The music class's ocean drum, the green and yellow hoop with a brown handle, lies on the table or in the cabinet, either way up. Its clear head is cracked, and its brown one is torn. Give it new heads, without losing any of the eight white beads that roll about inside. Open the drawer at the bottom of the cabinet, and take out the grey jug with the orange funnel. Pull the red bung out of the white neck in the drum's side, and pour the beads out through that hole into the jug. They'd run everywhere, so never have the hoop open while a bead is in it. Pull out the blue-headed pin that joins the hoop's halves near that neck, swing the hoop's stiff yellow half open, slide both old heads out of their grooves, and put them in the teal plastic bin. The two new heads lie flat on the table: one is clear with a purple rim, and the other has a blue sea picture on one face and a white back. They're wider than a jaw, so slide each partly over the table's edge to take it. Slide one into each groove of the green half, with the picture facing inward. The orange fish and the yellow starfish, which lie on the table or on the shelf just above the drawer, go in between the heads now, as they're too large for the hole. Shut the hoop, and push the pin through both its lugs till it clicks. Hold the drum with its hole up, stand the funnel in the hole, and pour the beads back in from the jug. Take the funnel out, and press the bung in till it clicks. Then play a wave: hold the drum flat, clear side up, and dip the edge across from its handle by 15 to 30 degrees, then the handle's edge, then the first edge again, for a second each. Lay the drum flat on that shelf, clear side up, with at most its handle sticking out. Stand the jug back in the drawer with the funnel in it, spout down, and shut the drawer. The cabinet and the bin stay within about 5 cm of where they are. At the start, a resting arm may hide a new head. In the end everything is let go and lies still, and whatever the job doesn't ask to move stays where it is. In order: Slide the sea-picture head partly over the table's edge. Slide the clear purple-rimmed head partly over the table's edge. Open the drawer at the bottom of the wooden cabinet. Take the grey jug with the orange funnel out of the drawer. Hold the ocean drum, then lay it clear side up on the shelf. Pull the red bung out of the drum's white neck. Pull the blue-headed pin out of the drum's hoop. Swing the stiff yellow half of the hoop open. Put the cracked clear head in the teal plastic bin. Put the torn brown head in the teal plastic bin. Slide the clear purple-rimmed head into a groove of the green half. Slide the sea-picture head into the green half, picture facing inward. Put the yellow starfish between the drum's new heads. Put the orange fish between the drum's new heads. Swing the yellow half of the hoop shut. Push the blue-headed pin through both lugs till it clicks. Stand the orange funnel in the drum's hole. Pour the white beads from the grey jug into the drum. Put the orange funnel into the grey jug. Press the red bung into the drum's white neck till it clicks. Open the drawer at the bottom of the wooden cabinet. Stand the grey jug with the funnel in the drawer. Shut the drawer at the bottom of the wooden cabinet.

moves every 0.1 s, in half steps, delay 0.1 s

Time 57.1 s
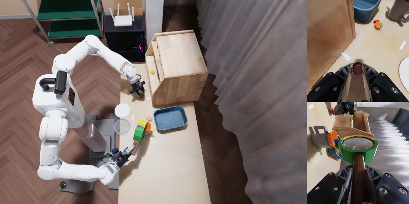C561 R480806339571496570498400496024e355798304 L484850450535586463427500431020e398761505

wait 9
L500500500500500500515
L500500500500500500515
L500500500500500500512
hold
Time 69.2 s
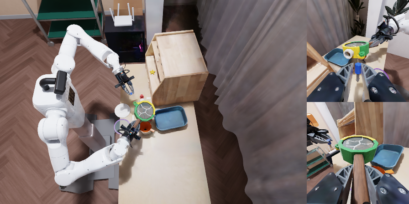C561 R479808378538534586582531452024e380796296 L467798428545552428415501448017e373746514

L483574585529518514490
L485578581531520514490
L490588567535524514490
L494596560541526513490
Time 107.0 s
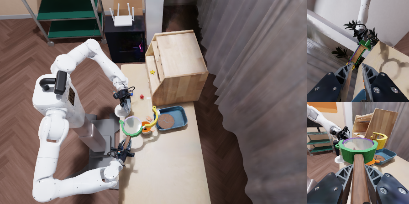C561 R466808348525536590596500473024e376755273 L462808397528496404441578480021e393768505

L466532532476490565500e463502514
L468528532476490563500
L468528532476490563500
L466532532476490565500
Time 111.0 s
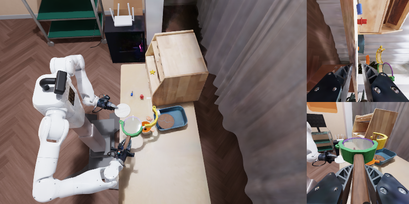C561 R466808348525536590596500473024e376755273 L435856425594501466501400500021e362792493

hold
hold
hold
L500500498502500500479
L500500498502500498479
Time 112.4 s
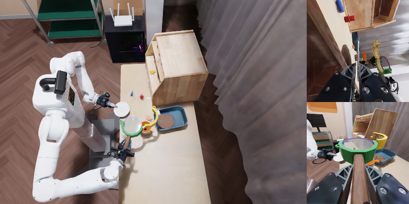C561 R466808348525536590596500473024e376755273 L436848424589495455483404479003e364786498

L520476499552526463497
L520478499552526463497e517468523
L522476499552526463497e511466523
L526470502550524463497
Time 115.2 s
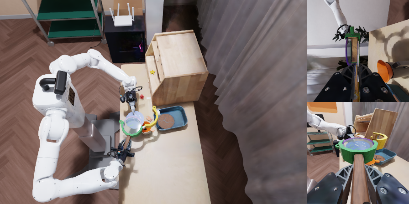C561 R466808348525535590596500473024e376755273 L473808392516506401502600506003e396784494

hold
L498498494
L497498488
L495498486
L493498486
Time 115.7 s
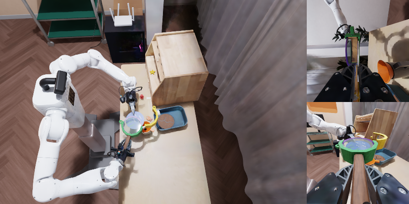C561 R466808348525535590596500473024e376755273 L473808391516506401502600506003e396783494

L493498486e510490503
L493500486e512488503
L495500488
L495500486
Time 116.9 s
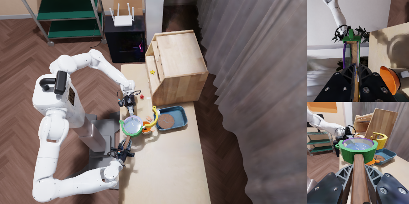C561 R466808348525536590596500473024e376755273 L471809383516506401502600506003e398783493

L495498486
L495498486
L495498486
L493500484
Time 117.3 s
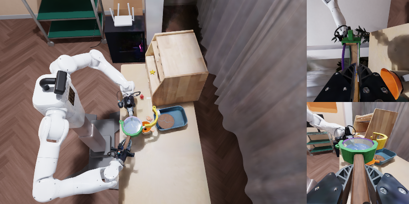C561 R466808348525535590596500473024e376755273 L470809381516506401502600506003e399783492

L493500486
L493500486
L495500486
L493498486
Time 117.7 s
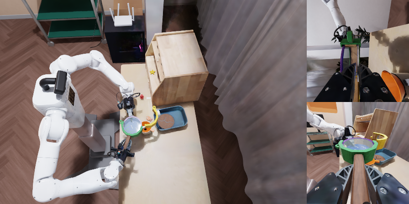C561 R466808347525536590596500473024e376755273 L470809379516506402502600506003e399784492

L493498488
L493498490
L500500500500500500497
R498498504
R498498504
hold
L498500498500500500519
L498500498500500500519
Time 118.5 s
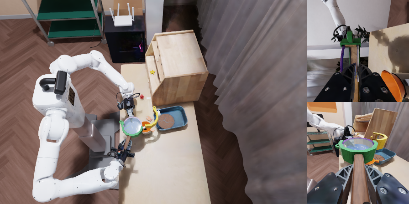C561 R466808348525536590596500473024e376755273 L470809379517506402502600507008e399784491

L498500498500500500514
R502502496
R502500496
hold
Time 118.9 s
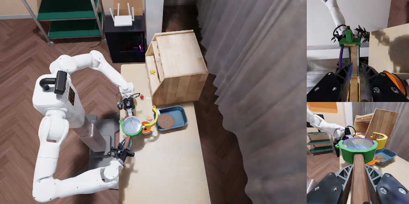C561 R465808348525535590596500473024e376755273 L470809379517506402502600507021e399784492

hold
L502498532
L504496562
L518498587493490514500
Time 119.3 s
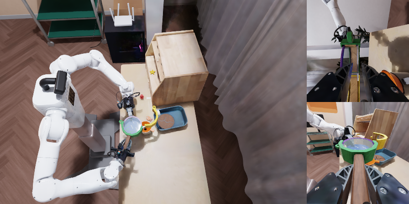C561 R466808348525535590596500473024e376755273 L470809384516506402502600506021e397782494

L526500594486480525500
L530506598482474535500
L534504596477470541500
L534508596479470541500
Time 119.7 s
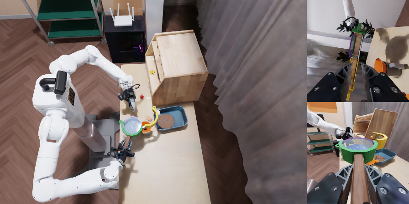C561 R466808348525535590596500473024e376755273 L475809401530499405481598493021e391778500

L532508596479470541500
L532508598479470541500
L530508594479470541500
L528506594479470541500
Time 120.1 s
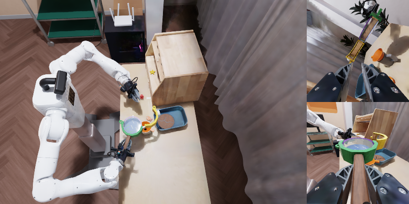C561 R466808348525535590596500473024e376755273 L483810424554497416454582467021e384772506

L526504594479470543500
L526502596479470543500
L524500596481470541500
L522496598483468541500
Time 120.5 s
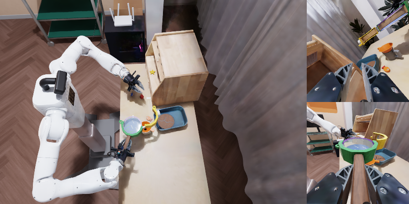C561 R466808348525535590596500473024e376755273 L488811444572505431441557443021e378764510

L522490600483468541500
L520486599483470539500
L521482604483468539500
L521482604483468541500
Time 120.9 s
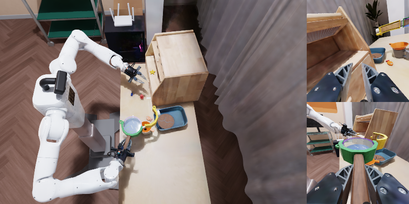C561 R466808348525535590596500473024e376755273 L492811465582523448444529423021e373754513

L524482602483468541500
L525482604483468539500
L525482610483468539500
L516484569493480520500
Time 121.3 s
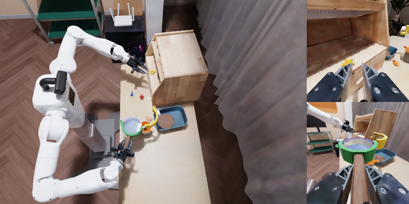C561 R466808348525535590596500473024e376755273 L495810486582544463458501409021e371748514

L510484525500494502500
L502496502
L504494502
L504494504
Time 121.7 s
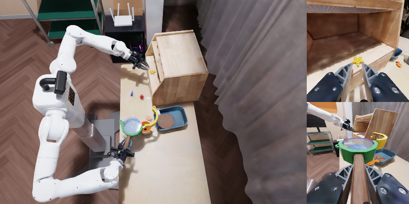C561 R466808348525535590596500473024e376755273 L496808488582545464460500408021e371747514

L504494504
L502496504
L502498504
hold
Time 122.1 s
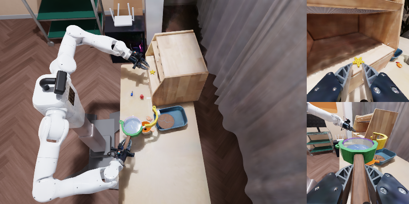C561 R466808348525535590596500473024e376755273 L497808489582545465460500408021e371747514

hold
hold
hold
L513512489500500498540
L525524478500500498540
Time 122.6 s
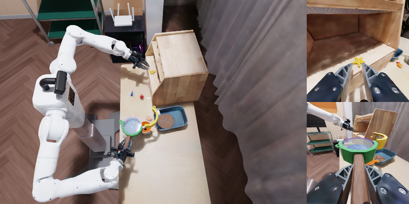C561 R466808348525535590596500473024e376755273 L497808489582545465461501408028e372748514

L532532476500500500531
L533534486500500502512
L524526494
L512518495
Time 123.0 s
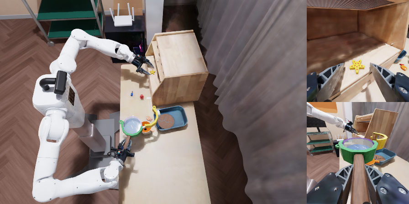C561 R466808348525535590596500473024e376755273 L504814484582544464460500408065e377755513

L504510498
L500508500
L498506502
L498506498
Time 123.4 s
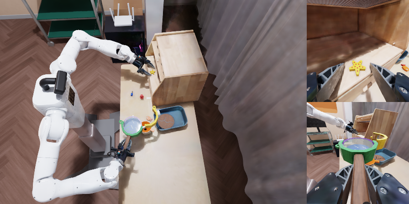C561 R466808348525535590596500473024e376755273 L505814484583544465460500408065e378756512

L498506498
L498506498
L498504500
hold
hold
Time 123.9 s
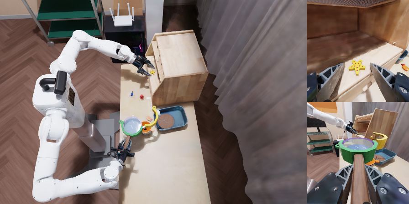C561 R466808348525535590596500473024e376755273 L505815484582544465460500408065e378756512

hold
L500502500500500500460
L500504500500500500460
L500502500500500500460
L500502500500500500460
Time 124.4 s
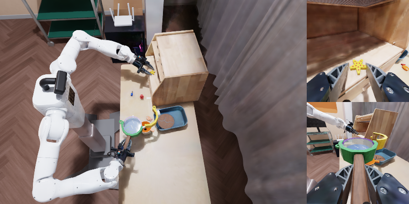C561 R466808348525535590596500473024e376755273 L505815484582544464460500408042e378756512

L488480493500504500460
L479458487500510500460
L471462446500524500490
L470480410500536500490
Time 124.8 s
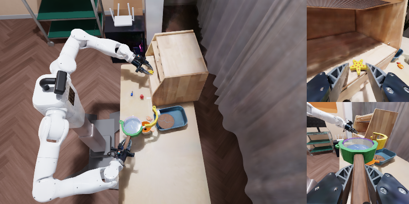C561 R466808348525535590596500473024e376755273 L501810480579545458453501412042e377754513

L467494394498540502490
L468494398498538502490
L466494398500538500490
L466492398500540500490
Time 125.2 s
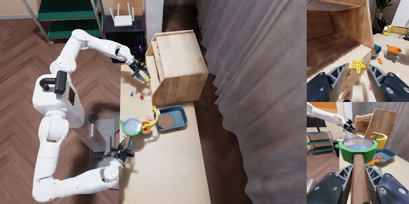C561 R466808348525535590596500473024e376755273 L494810459563546438430500429042e379756512

L464492398500540502490
L466490400500538500490
L464490400500536498490
L464488400500536500490
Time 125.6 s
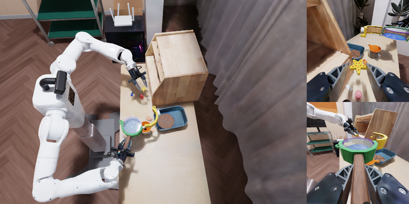C561 R466808348525535590596500473024e376755273 L486809438543547423413500451042e385760510

L462486399502538500490e537534478
L462484401502536498490e540534476
L464480400500536496490
L464480402502536496490
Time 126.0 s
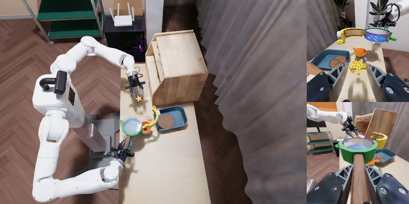C561 R466808348525535590596500473024e376755273 L478807417522548415403501476042e394766505

L462484401502536498490
L460486403502536498490
L475494418502524500490
L488502433500512500490
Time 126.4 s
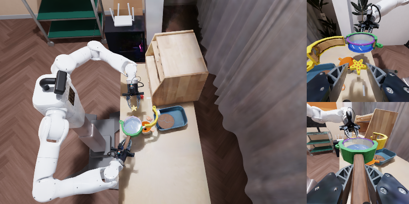C561 R466808348525535590596500473024e376755273 L471805398502550413400502499042e404769499

L496504466
L499500490
hold
hold
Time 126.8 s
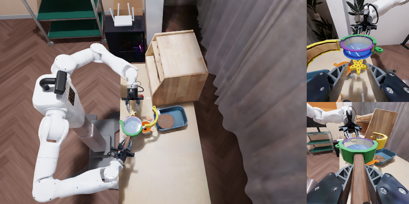C561 R466808348525535590596500473024e376755273 L471805393500549413400502501042e408771495

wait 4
L501502482
L500504464496500502490
L495504458
L496508462
L496508464
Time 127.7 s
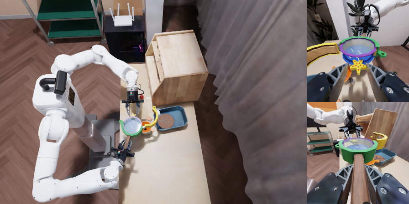C561 R466808348525535590596500473024e376755273 L471805387500548412400502501042e409772493

L496508466
L498506472
L498506474
L500504476
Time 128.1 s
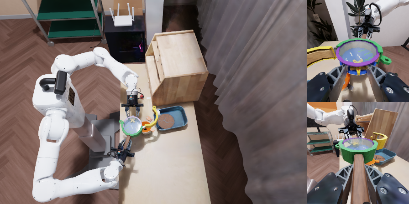C561 R466808348525535590596500473024e376755273 L471806380500548412400502501042e412774489

L500504476
L499502486
L498502496
hold
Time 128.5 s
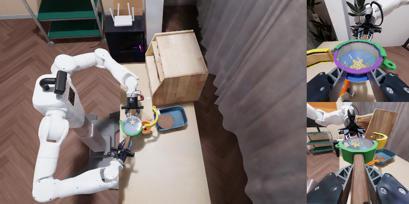C561 R466808348525535590596500473024e376755273 L471807377500548412400502501042e413775487

hold
L498500498498502500514
L498500498498502500513
L498500500500500502511
hold
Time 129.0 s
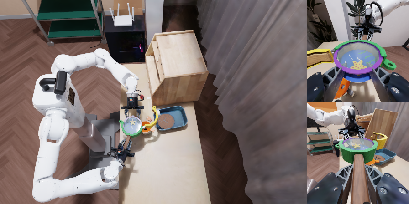C561 R466808348525535590596500473024e376755273 L471807377500548412400502501053e413775488

hold
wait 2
L498498526
L499496552
L507492581
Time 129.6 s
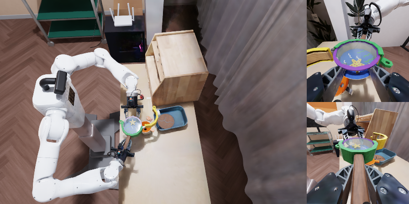C561 R466808348525536590596500473024e376755273 L470807382499548412400501501053e411774490

L506488591
L521528583500480498500
L533568572502462500500
L526594560502456502500
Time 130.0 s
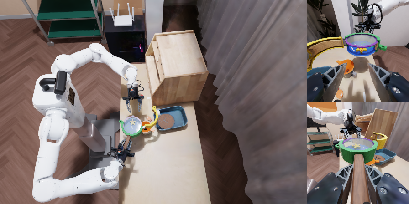C561 R466808348525536590596500473024e376755273 L474813399511548413401501488053e402772498

L532592556502454500500
L531598550502452502500
L535596546502448500500e452542495
L534590526498446500500e455556481
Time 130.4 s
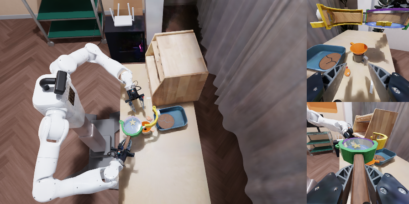C561 R466808348525536590596500473024e376755273 L481833410542549424412502453053e392779499

L535582510494444500500
L534572494492442497500
L533568486492442497500
L517538485494468500500
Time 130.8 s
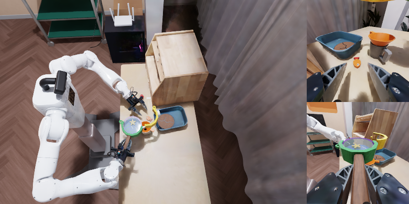C561 R466808348525536590596500473024e376755273 L488847410568545443435501424053e386788494

L504512498500492500500
L507500508
L504500504
L504500504
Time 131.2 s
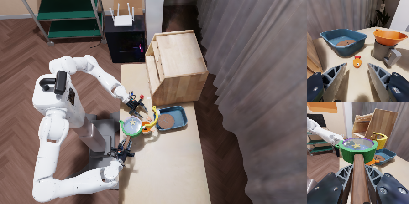C561 R466808348525536590596500473024e376755273 L489850409573544448442500419053e385793489

L504500504
L504500504
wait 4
L513512491
L523526479
L526532472
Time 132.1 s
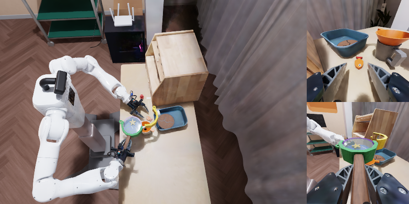C561 R466808348525536590596500473024e376755273 L492851408574544449443501418053e386794488

L526534476
L519524483
L511516489
L503508492
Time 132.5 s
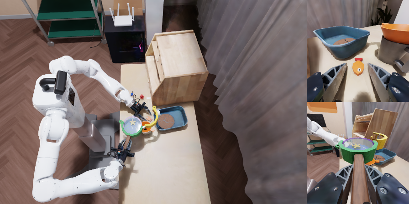C561 R466808348525536590596500473024e376755273 L497856404574544449443501418053e390797482

L498504494
L496502496
L496502496
L496500496
L496500496
L498500496
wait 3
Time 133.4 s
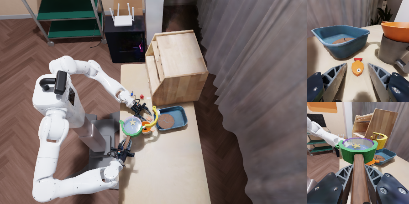C561 R466808348525536590596500473024e376755273 L497857404573545449442501418053e391798481

hold
L500500500500500502460
L500500500500500502460
L500500500500500500460
L500500500500500500471
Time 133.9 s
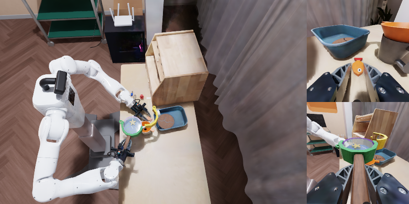C561 R466808348525536590596500473024e376755273 L497857404573545449442500418030e391797482

L490472507500504500471
L479446513500510500471
L473436514500524500490
L469440508502534500490
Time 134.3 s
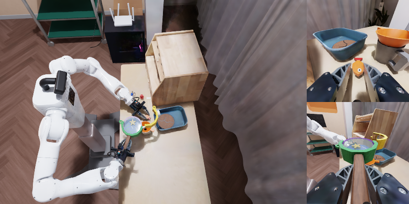C561 R466808348525536590596500473024e376755273 L492849405567545441434500425030e390793487

L473444514504536498490
L469446508502538500490
L468444506504538500490
L468438502504538498490
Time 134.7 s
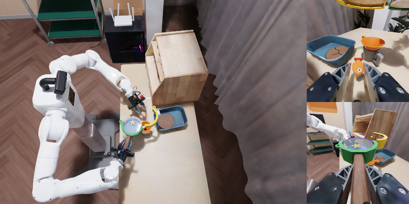C561 R466808348525536590596500473024e376755273 L486837406548547426416501446030e392784495

L468434496502538498490
L466430492502538500490
L467420484504538498490
L467416478504538498490
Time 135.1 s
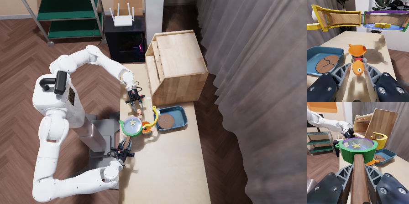C561 R466808348525536590596500473024e376755273 L478823404525548416404502472030e396777498

L466412474502538498490e535484492
L466412472502538500490e539486486
L478434461500528498490
L491462453500516498490
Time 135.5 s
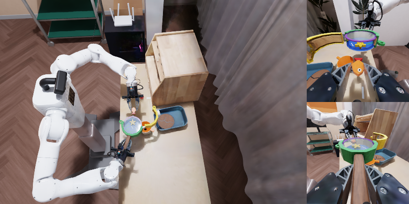C561 R466808348525536590596500473024e376755273 L471806397503549413400503498030e403774497

L494490472502506502490
L500498494
hold
hold
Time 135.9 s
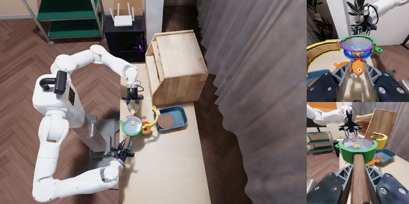C561 R466808348525536590596500473024e376755273 L470805394500549413400502501030e407774494

hold
L501504484498500500490
L500506466496502502490
L499508458
L500510462
L500508464
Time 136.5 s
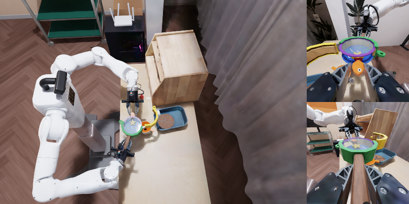C561 R466808348525536590596500473024e376755273 L470806386499548412400501502030e409776491

L500506466
L500506470
L502504474
L502502476
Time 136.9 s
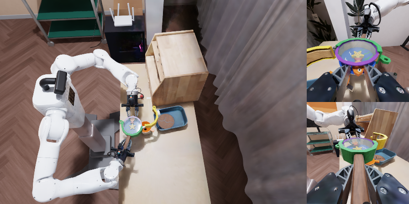C561 R466808348525536590596500473024e376755273 L470807380499548412400501502030e411777488

L501500478
L501502486
L502500496
L502500500
